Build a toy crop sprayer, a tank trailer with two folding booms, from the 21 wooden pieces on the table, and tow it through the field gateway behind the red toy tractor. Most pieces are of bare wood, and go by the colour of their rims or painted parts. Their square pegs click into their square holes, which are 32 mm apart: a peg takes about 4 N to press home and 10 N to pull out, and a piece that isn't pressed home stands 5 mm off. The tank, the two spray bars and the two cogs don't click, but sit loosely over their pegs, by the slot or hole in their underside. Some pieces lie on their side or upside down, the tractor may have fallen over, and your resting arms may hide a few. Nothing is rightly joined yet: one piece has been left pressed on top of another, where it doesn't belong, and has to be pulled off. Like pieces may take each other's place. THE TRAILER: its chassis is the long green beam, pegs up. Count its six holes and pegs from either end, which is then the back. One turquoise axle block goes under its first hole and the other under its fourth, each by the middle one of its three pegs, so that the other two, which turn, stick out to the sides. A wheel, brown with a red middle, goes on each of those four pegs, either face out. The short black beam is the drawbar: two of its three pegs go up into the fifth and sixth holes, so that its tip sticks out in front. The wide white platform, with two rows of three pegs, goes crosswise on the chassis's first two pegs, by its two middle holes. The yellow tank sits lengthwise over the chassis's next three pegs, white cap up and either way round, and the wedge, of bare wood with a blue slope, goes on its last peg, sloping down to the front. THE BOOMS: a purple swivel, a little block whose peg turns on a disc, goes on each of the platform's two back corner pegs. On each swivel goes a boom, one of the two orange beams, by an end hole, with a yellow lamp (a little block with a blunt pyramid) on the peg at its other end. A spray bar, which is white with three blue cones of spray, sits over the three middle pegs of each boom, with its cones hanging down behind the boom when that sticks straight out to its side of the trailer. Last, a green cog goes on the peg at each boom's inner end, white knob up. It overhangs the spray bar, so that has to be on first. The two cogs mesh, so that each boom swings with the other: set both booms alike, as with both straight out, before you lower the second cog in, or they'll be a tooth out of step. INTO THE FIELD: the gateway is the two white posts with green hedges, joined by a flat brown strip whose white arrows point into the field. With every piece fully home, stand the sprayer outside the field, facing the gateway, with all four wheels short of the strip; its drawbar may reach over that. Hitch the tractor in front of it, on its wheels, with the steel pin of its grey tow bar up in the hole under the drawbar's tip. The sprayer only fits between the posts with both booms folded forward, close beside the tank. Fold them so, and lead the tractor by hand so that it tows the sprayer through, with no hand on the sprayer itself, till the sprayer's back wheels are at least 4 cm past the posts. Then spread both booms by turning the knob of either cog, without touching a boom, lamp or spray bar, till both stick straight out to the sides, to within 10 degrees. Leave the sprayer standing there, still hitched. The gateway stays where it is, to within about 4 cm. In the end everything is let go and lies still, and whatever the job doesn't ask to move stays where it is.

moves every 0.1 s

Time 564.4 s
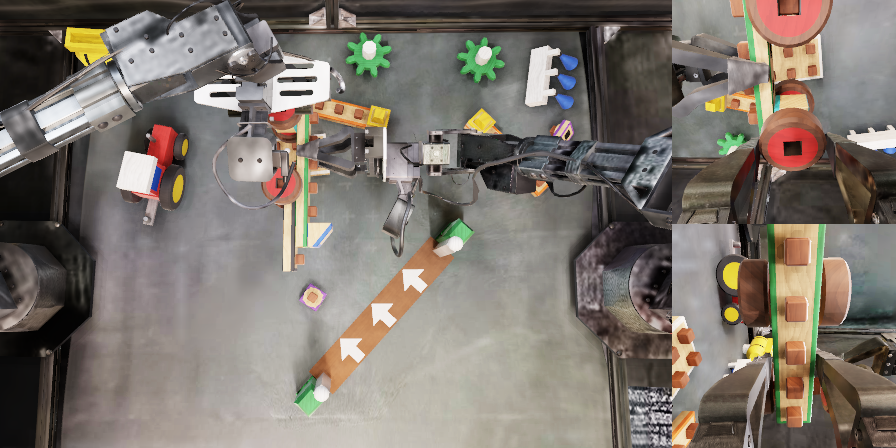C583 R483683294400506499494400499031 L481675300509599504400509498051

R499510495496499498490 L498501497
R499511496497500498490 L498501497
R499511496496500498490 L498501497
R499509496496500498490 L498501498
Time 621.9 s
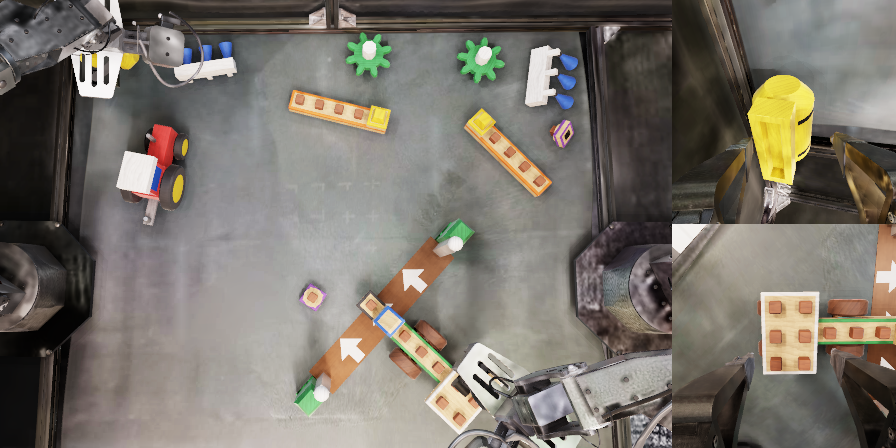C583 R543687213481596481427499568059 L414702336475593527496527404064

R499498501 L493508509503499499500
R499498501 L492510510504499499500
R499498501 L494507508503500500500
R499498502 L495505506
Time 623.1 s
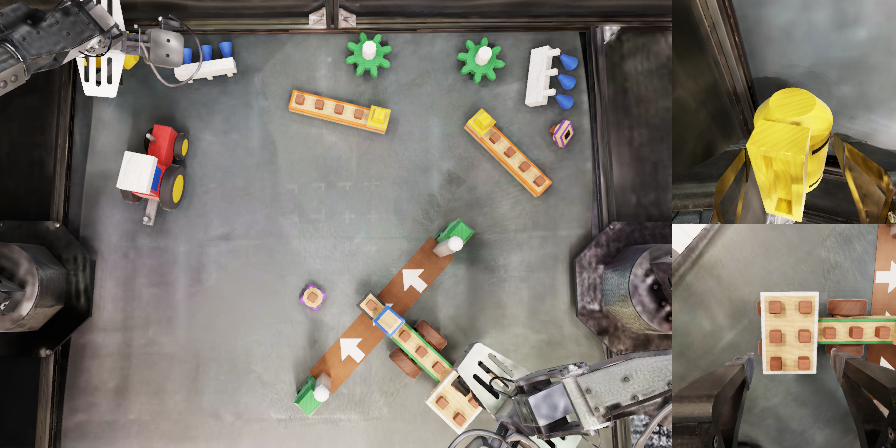C583 R543687213481596481427499569059 L412710340476592530496530405064

R499498501 L497497501
R499499501 L497497501
R499498501 L497497502
L498497501
L500496502
L499496502
L500497501
L500497500
L500497501
L499497501
L499497501
L500497501
L500497501
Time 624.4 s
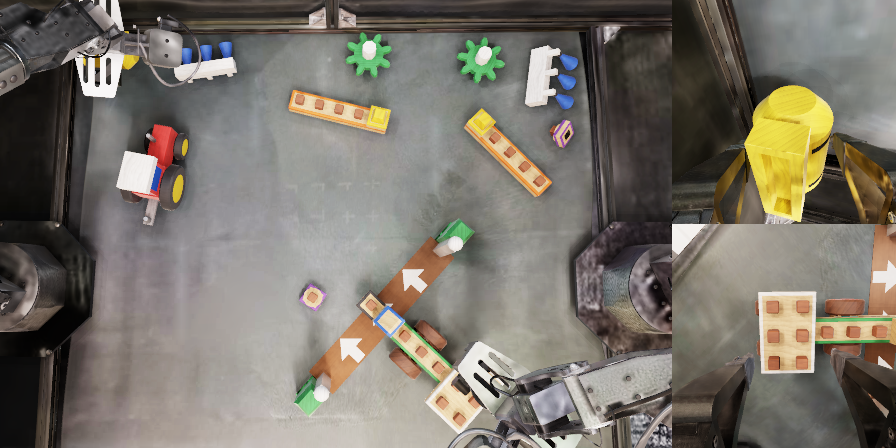C583 R543687214480596481427499569059 L411710340475592530496530405064

L500497501
L500497501
L500497500
L500497501501500499460
L499498500501500500460
L499496501501500499460
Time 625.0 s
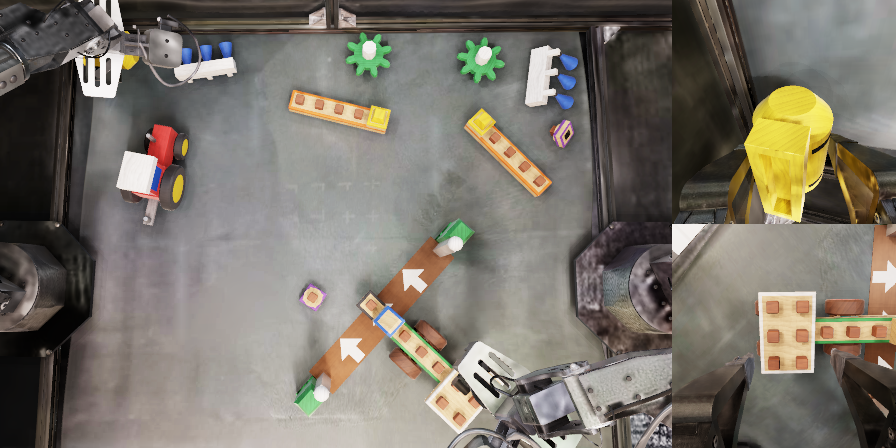C583 R543687214480596481428499569059 L411710340476592530496530405053

L500496502501500499460
L501496501501500500460
L499497501
L499497500
L500497501
L500498501
L500497501
L500496501
L500498501
L500497501
L501497502
L500497501
L501497501
L500497501
L500497501
R500500505505500502485 L506483502502500498490
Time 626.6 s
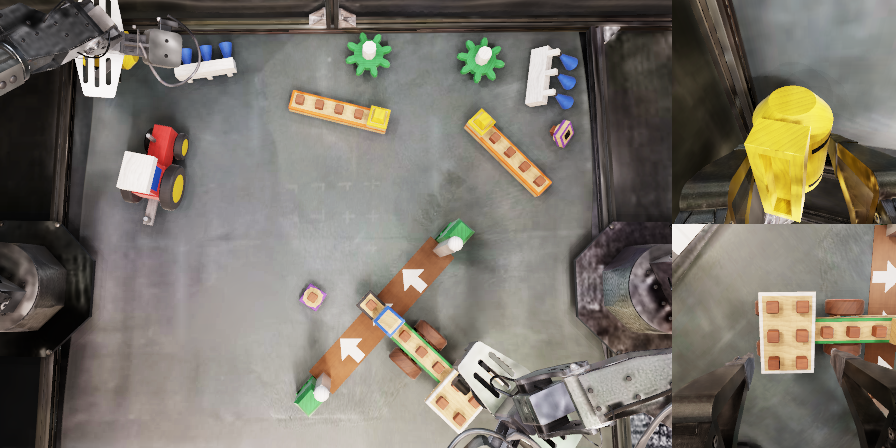C583 R542687214480596482428498569056 L411710340475592530497530405053

R500499510509501504485 L513470501502501496490
R500498509509500505491 L515467503503502496490
R500496509509499506500 L525466504505502493490
R498495511511499507500 L533467502506502491490
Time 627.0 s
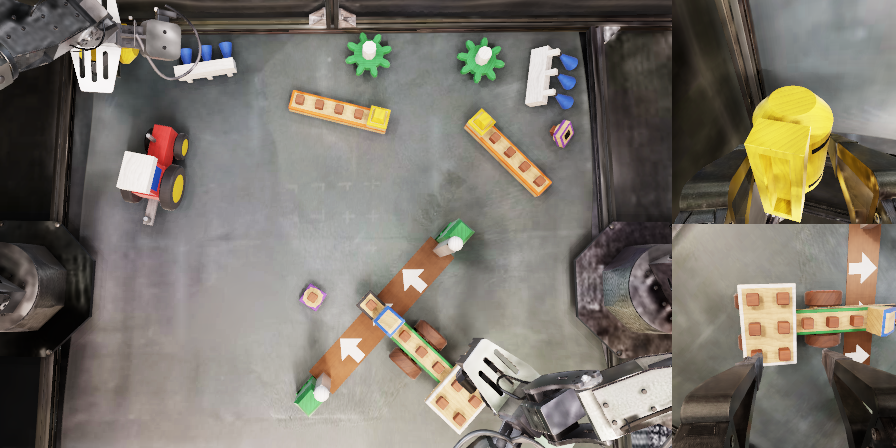C583 R541685218473596493430486570045 L415702339479593531499531405053

R497494512512500508500 L538464502507503489490
R499497508509499505500 L529471503506503492490
R498495507508499506500 L531475502506503491490
R495492510509500508500 L536476500506503489490
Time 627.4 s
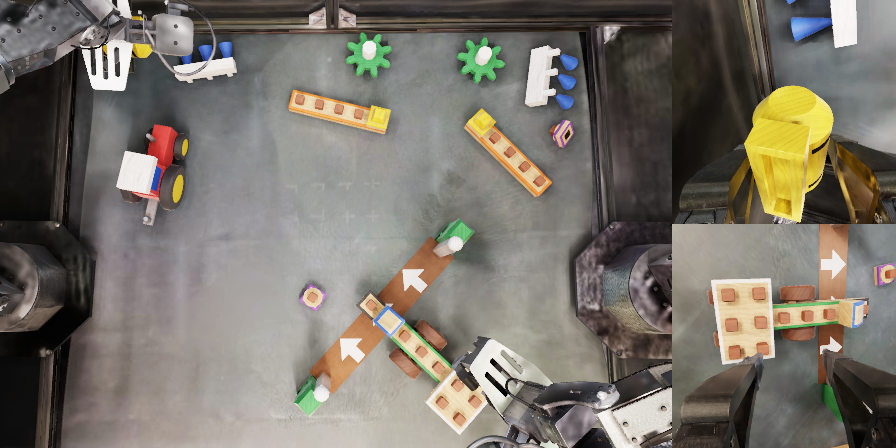C583 R539682222465594503432472568045 L424696338489593535499535406053

R494488510509500511500 L544474498507503487490
R497493506507500507500 L534479500506502490490
R496491505507499508500 L535487498505503490490
R494489505507500509500 L539493497505503488490
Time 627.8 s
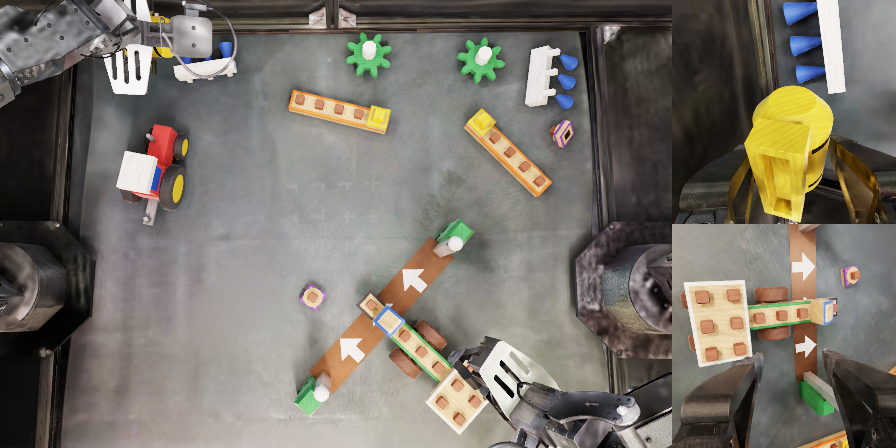C583 R536677224455589511437460566045 L435692337500592539501539408053

R492485505508499512500 L545496494506503486490
R496491503506499508500 L534497493504503490490
R495489503506499508500 L532500492503503490490
R493486503506500510500 L536501490503502488490
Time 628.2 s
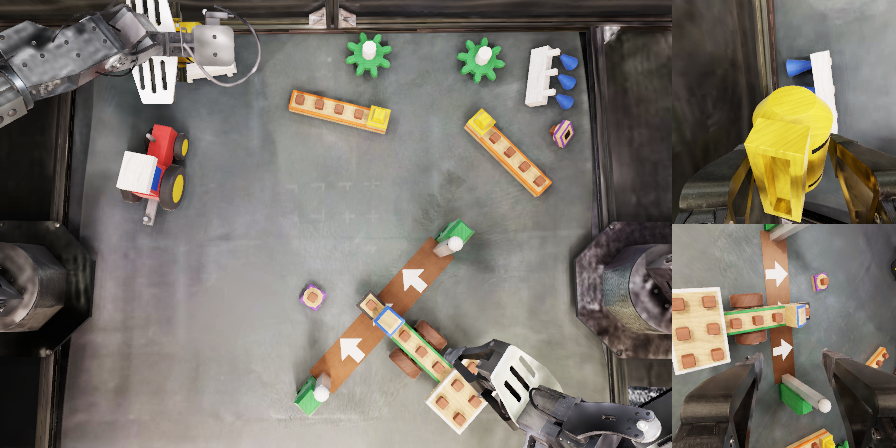C583 R533672226445582517442448563045 L447692335512589543505543410053

R492482503507499512500 L543500488503502486490
R495488501505499509500 L533500489502503490490
R495487500505499509500 L532499488501503490490
R494484501505499511500 L534500485501502488490
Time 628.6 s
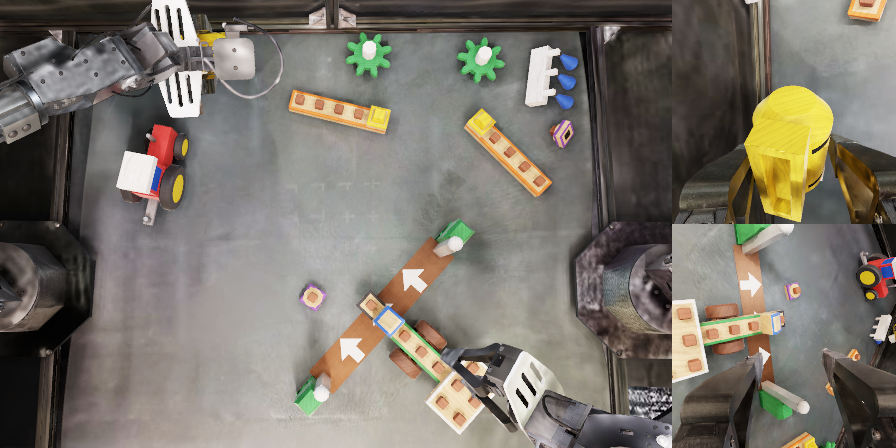C583 R530666227435573521450438560045 L458692331524586545509544411053

R492479500505499513500 L541501483501503486490
R495487500504499509500 L532499485501503490490
R495485498504498510500 L531498484500503489490
R494482498504498512500 L533497482500502488490
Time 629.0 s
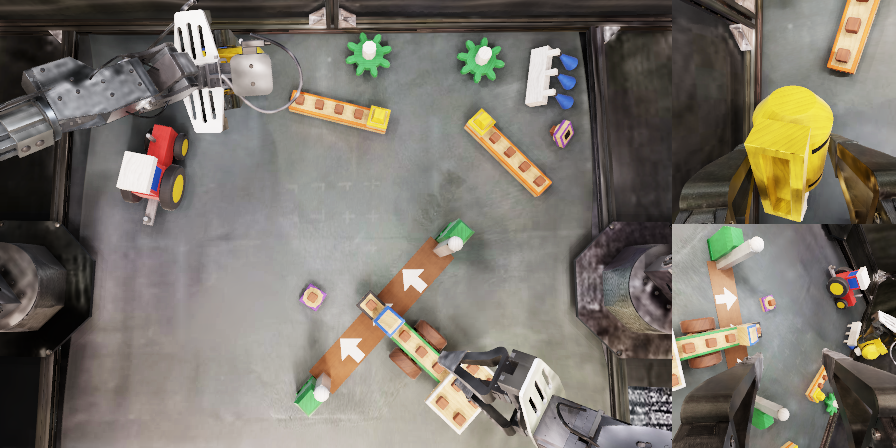C583 R527659227426563523458430558045 L468692326536582545512543411053

R494478496504498513500 L539497479500502485490
R496484496503498510500 L531497481500503489490
R490494499503499507500 L529497480499503489490
R484500502502499506500 L530496479499503488490
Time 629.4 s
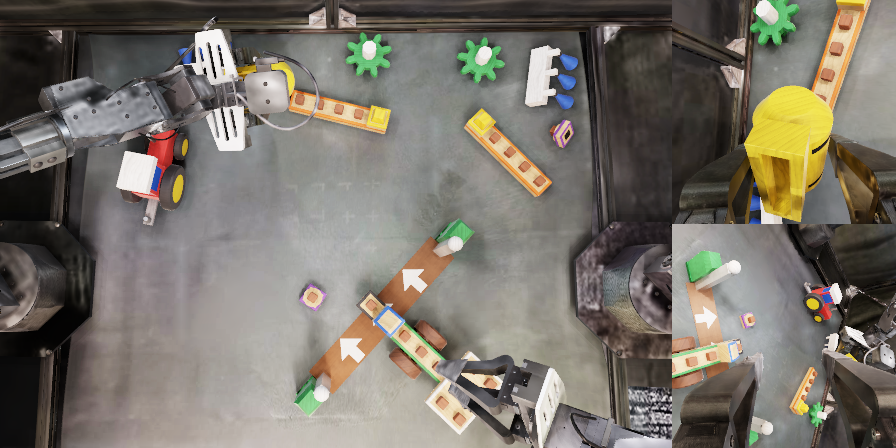C583 R524654225418553522466424556045 L478691320548577543517540410053

R479504504502499505500 L536495474498503485490
R485505505502500504500 L528496479498503490490
R493505502 L527495478498503489490
R499504501 L527494475498503488490
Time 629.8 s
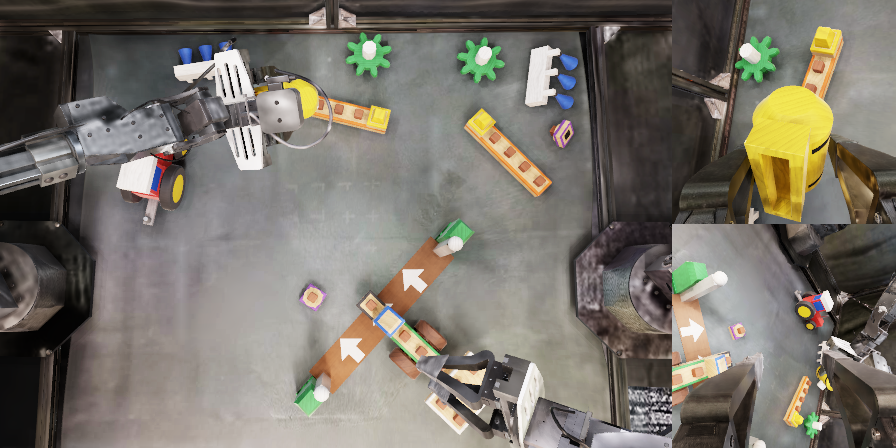C583 R520654227416550523469423555045 L486690313557572540519536409053

R499504500 L532492471497503485490
R500505500 L533492466497505485490
R500505500 L532490464496505485490
R500505500 L527491469496504487490
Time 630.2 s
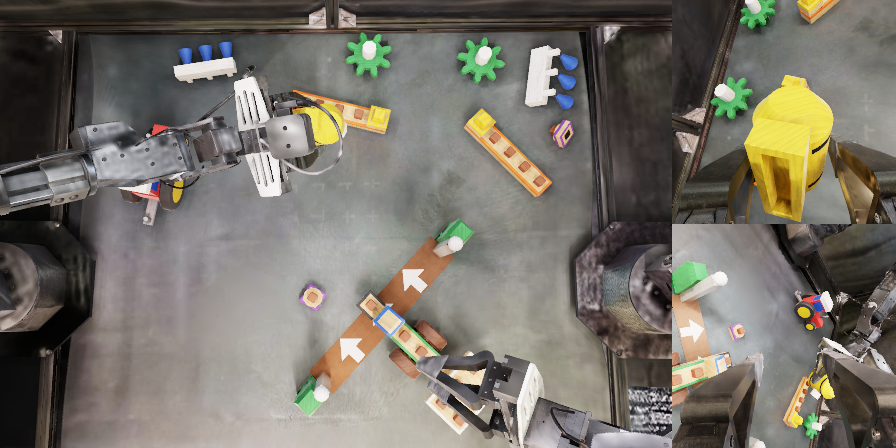C583 R520654227416549522469422555045 L496688302571562534521527406053

R500504500 L525490468495503486490
R500505500 L525490466494503486490
R500505500 L523489467494503486490
R500504500 L522487464493504486490
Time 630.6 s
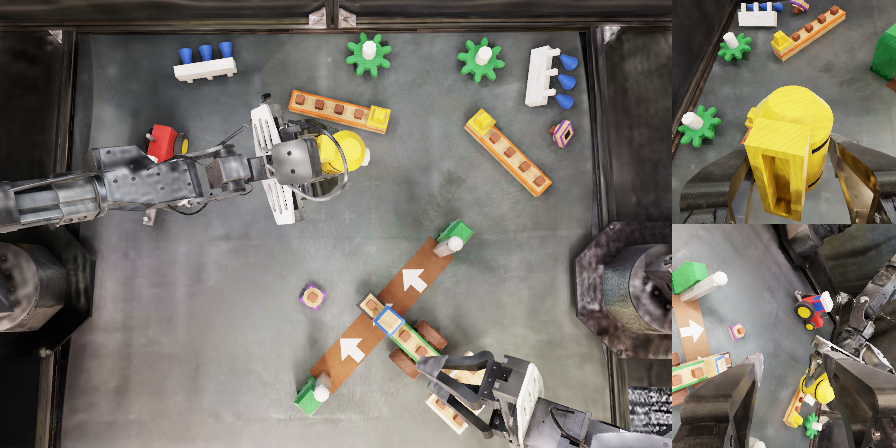C583 R520654227416549523469422555045 L503685292580552528523517404053

R500504500 L521488462493504486490
R500504500 L518489467494504487490
R500504500 L518487464493504487490
R500504501 L516486463492504486490
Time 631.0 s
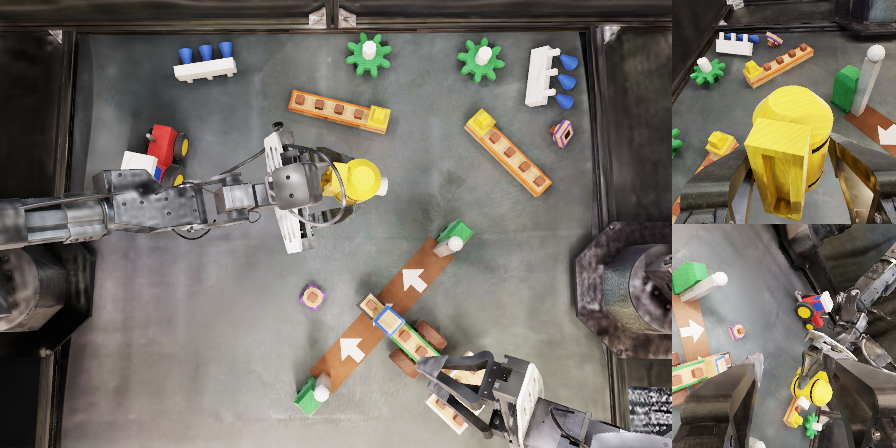C583 R520654227416549522469422555045 L508681281588542521521504402053

R500504500 L514486465493505487490
R501504501 L512486463493505487490
R500504500 L511484462491505487490
R500504501 L509486466492505489490
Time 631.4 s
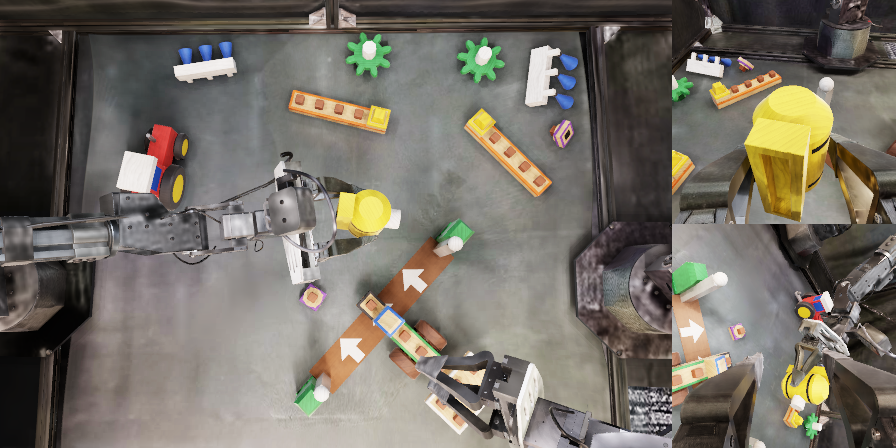C583 R520654227416549522469422555045 L512677269594531513516491402053

R500504500 L508485464492505488490
R500504500 L506485462491505487490
R501505500 L505486465492505489490
R501505500 L502485464491506489490
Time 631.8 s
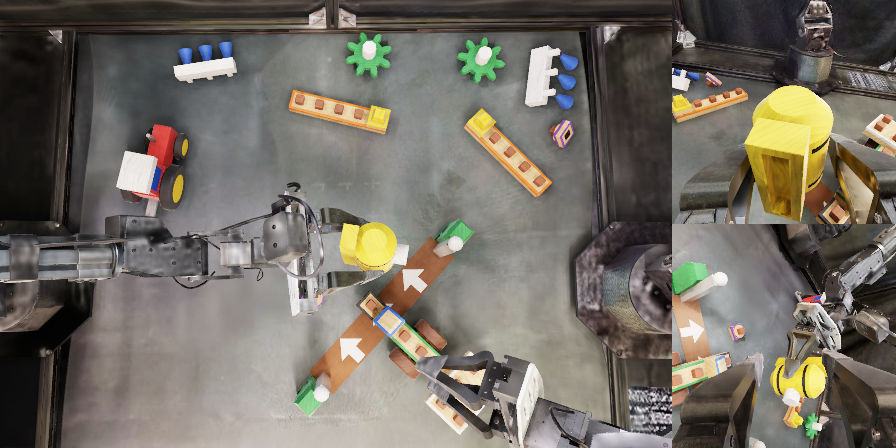C583 R520654227416549522469422555045 L513674258598520505509479403053

R501504501 L501482463490506487490
R500504500 L501485469492505489490
R500505499 L499485466492506489490
R500504499 L497483463489506489490
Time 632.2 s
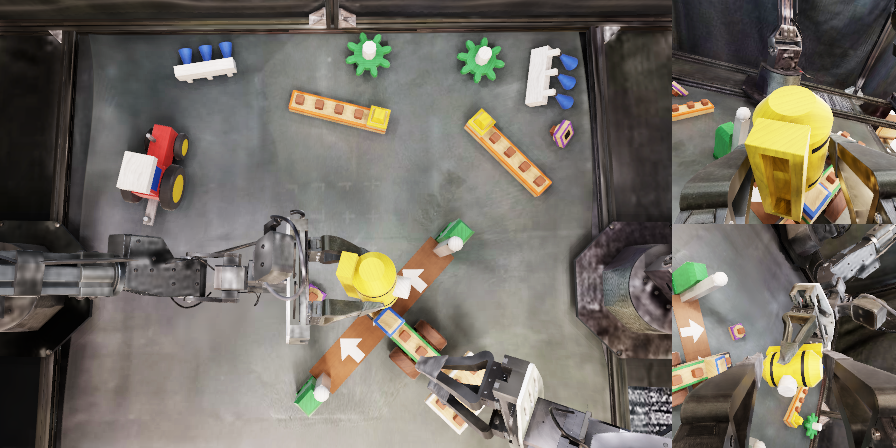C583 R520654227416549522469422555045 L513670249600509499502469405053

R500503500 L497485470491505491490
R500504500 L495485470492506491490
R500503500 L495487474492505491490
R500505501 L495486475492505491490
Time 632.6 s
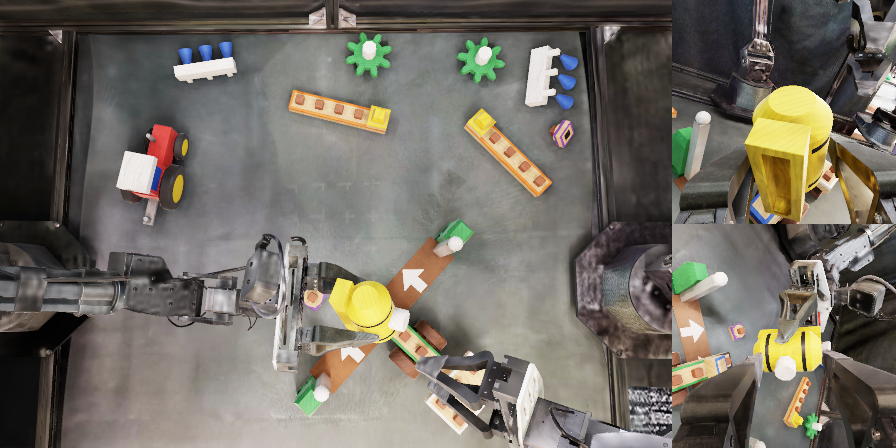C583 R520654227416549522469422555045 L511665239600497492491456410053

R500504500 L495489478494504493490
R500504501 L495491482496504494490
R500503500 L495493486496503495490
R500504500 L496492487497502496490
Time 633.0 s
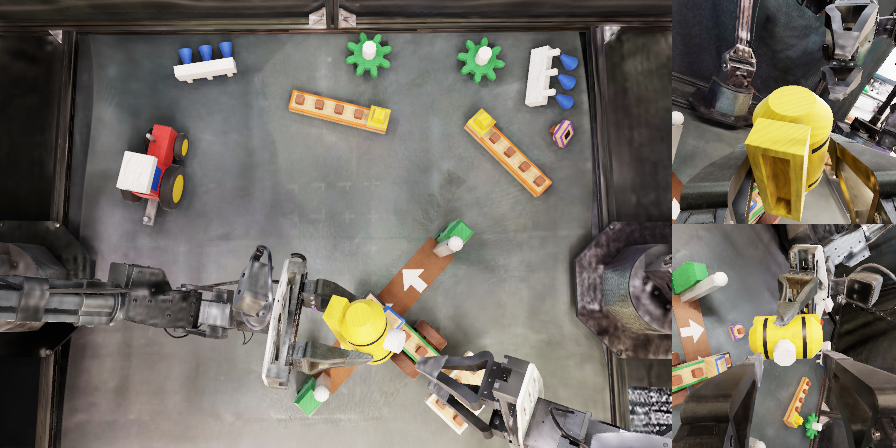C583 R520654227416549522469422555045 L509663234599491489486451414053

R501504501 L496493488497502496490
R500503500 L496494488497503496490
R500505500 L496494488498503496490
R500504499 L496494489498502497490
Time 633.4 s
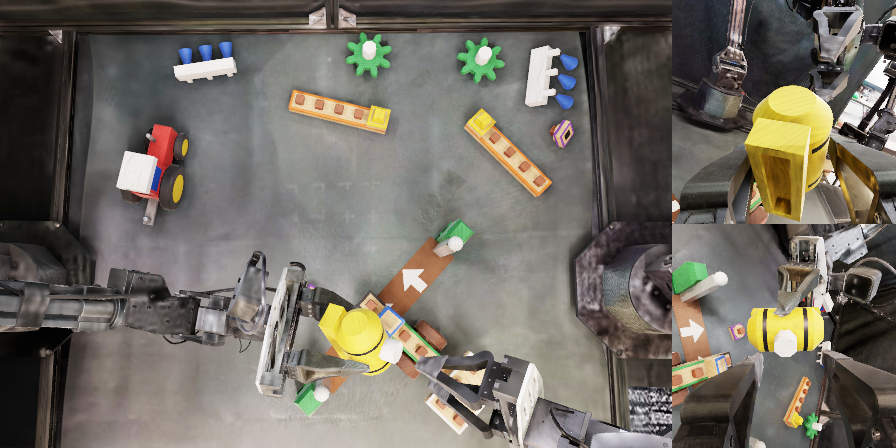C583 R520654227416549522469422555045 L508662232598488487483448416053

R500504500 L497494489498502497490
R501504500 L498495493
R501504501 L499496495
R500503499 L498498497
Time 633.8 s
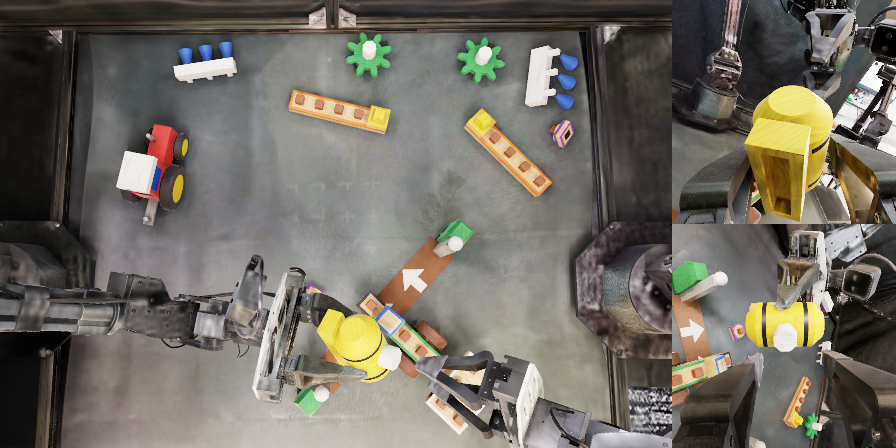C583 R520654227416549522469422555045 L508661230598486486481447417053

R500504499 L498498496
R501504500 L499498496
R500504500 L499498496
R501504499 L499499497
R500504500 L499497497
R500505500 L499497496
R500504500 L499497497
R500503500 L499497496
R500503501 L499498496
R500503500 L499496496
R497507502 L499497496
R494511503 L499497497
R494513504 L499497497
R496511504 L499497497
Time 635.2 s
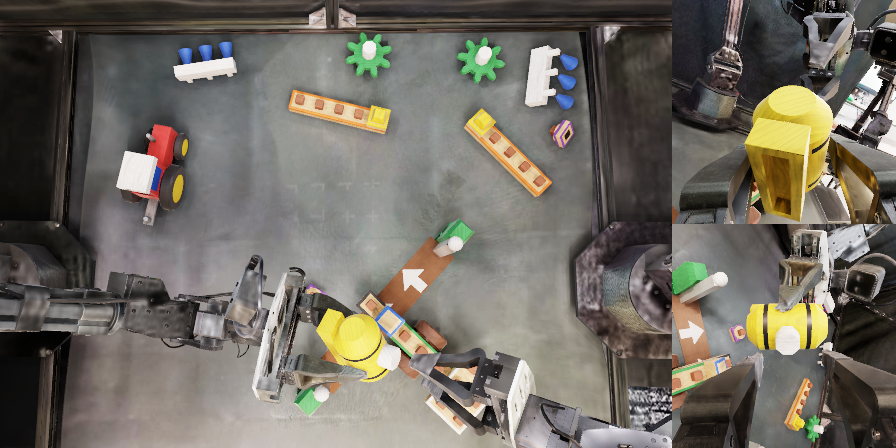C583 R518656227416549522469422555045 L508662230598486486481447417053

R496508503502500501500 L499495496
R495510503 L499497497
R495511504 L499497497
R495511504 L499497497
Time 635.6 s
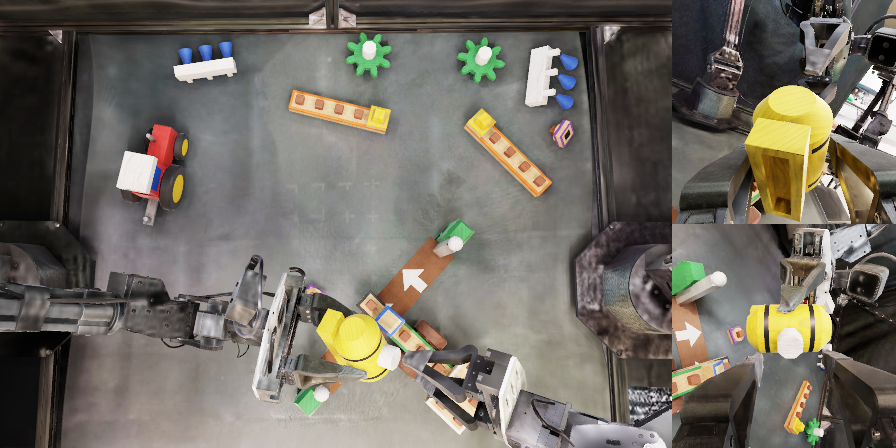C583 R517657228415548522470422554045 L508662230598486486481447417053

R496509504 L499496496
R498507503 L500497497
R500505502 L500496497
R500506502 L499497496
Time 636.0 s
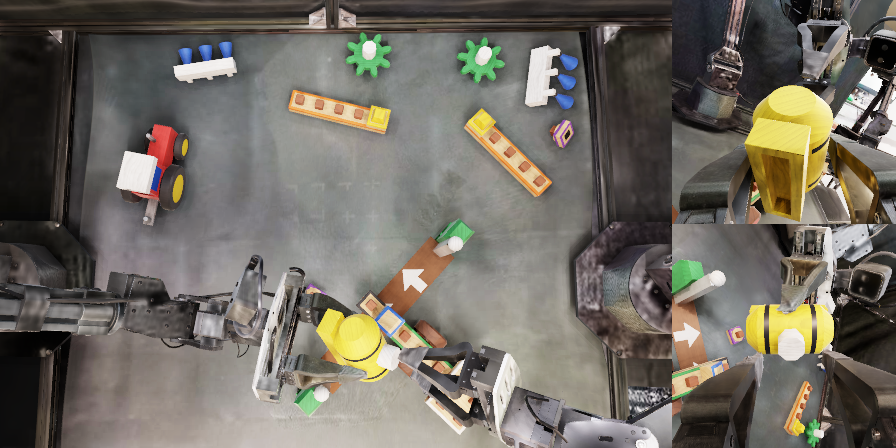C583 R516658228415548522470422554045 L508662230598486486481447417053

R500505501 L499497497
R500505501 L499497497
R501505501 L499497497
R501505501 L499497497
R500505502 L499497497
R501506502 L499497496
R500504500 L499496496
R500504501 L499496497
R500504501 L499496497
R501505502 L499497497
R500503501 L499497496
R501504501 L499496496
R500503501 L499496496
R500503502 L499497496
R501504501 L499497496
R500503501 L499497496
R496506503500501501500 L499496496
R493508504 L499497496
R492509504 L499497495
R494509504 L499498496
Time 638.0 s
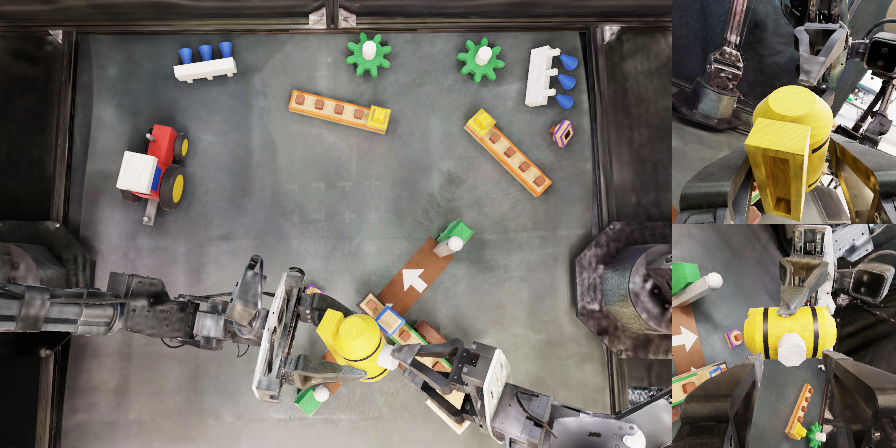C583 R513660229415547523471422555045 L508662230598486486481447417053

R494507503 L499497496
R493506503 L499496497
R492505502500501500500 L499497497
R492503502 L499498497
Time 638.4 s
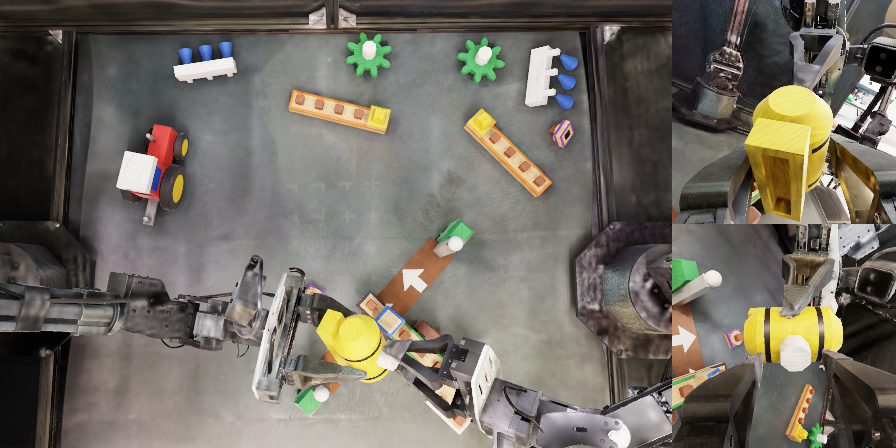C583 R512662230415548523471422555045 L508661230598486486481447417053

R494501502 L499497498
R496499500 L499498497
R498499500 L499498498
R498499499 L500497497
R498499500 L499498497
R498499500 L500498498
R498500499 L499497497
L499497498
L499497498
L500498498
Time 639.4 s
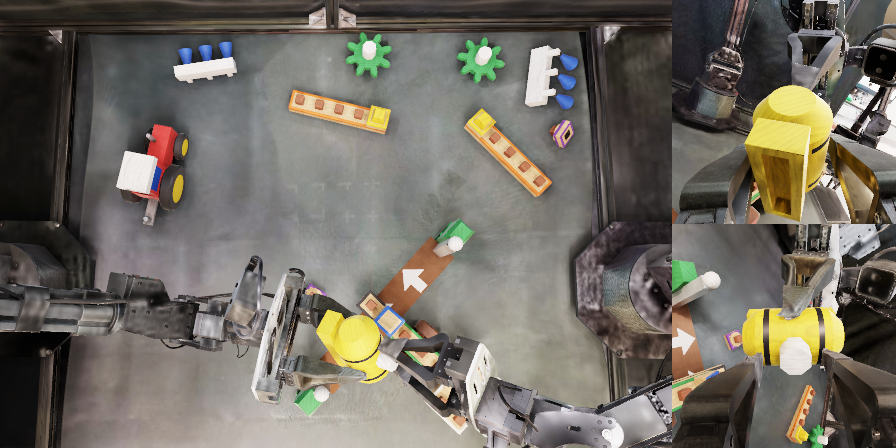C583 R511662230415548523471422555045 L508661230598486486481447417053

R498499500 L500496497
L499498497
L500496497
L500497497
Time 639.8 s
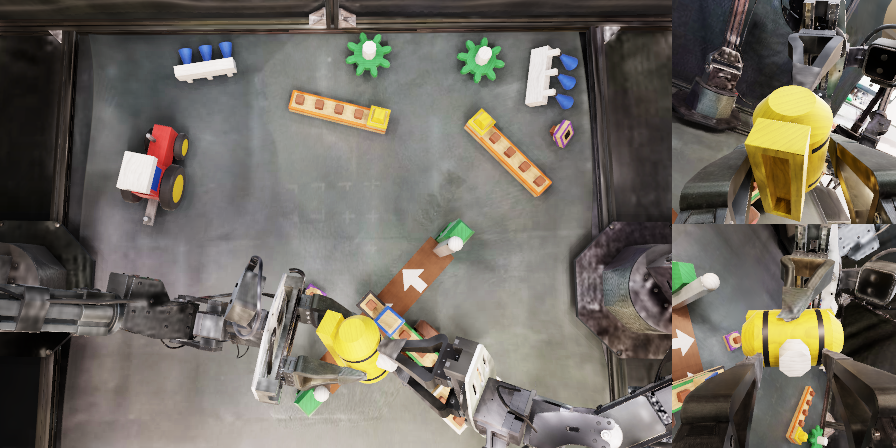C583 R510662230415548523471422555045 L508661230598486486481447417053

R500499500500500501460 L499497497
R500499499500500501460 L500497498
R500500500501500500469 L500498498
R500499500500500500477 L500497498
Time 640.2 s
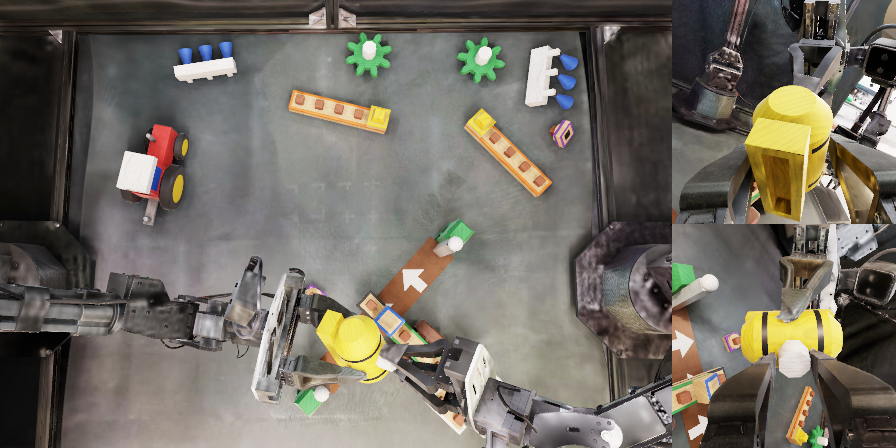C583 R510662230415547523472422555024 L508661230598486486481447417053

R500499500500500500477 L500498497
R500499500500500500477 L500499498
L500498498
L500498497
L500497498
L500497498
L500498499
L500497498
L500498498
L500498498
L500498499
L500498498
L500498498
L500498498
L500498498
L499499498
L500497499
L500498497
L500498499
L500499497
L499499498501501500514
L500497499501500499513
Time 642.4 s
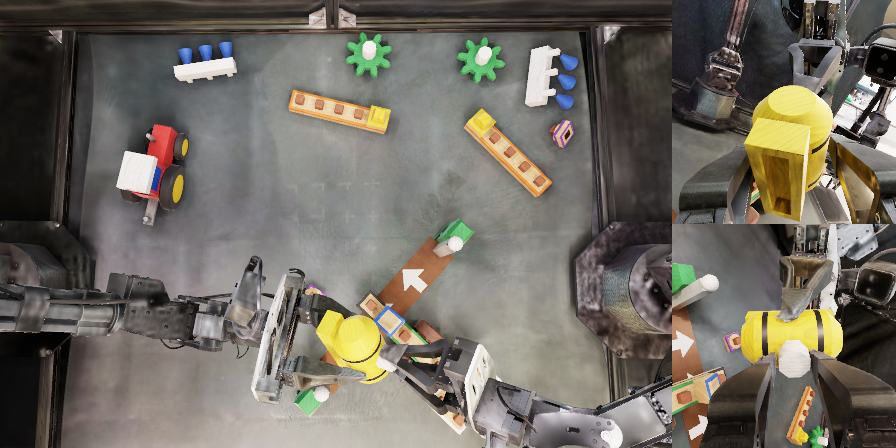C583 R510662230415548523471422556024 L508661230598486486481447417058

L500498499501500499511
L500498499
L500498498
L500498498
hold
L491498499
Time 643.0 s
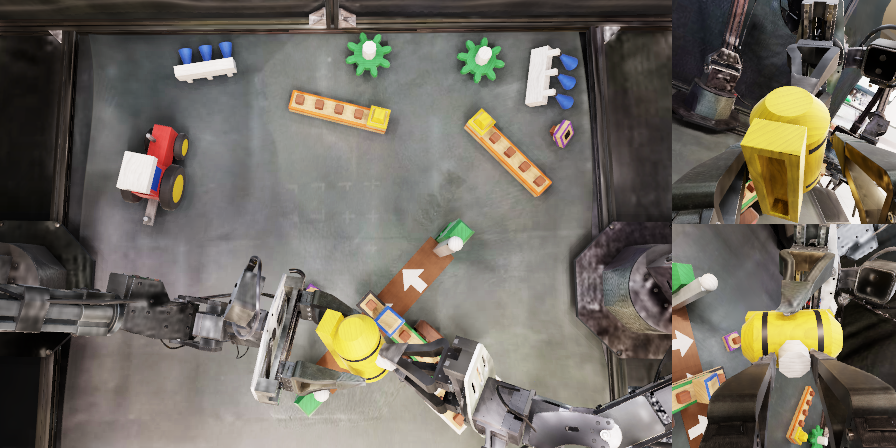C583 R510662230415548523471422555024 L507661230598485486480447417064

L484499501
L481499502
L484496502
L487498501500500499500
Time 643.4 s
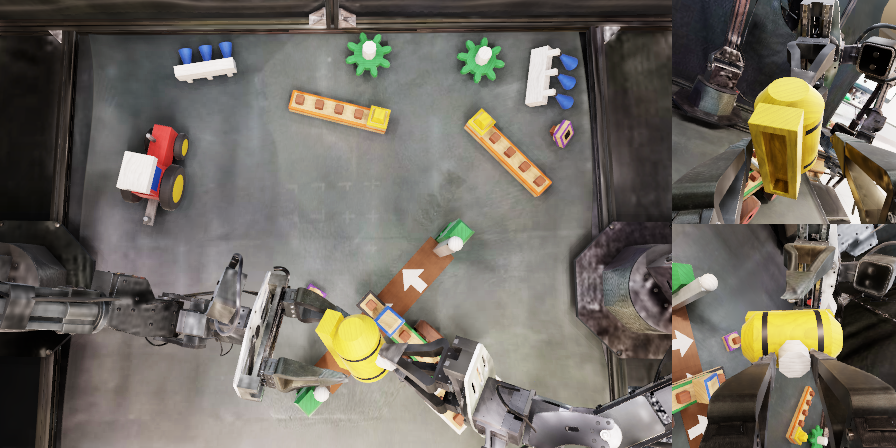C583 R510662230415548523471422555024 L502662231598486486481447417064

L488499501
L490498500
L490499500
L490499499
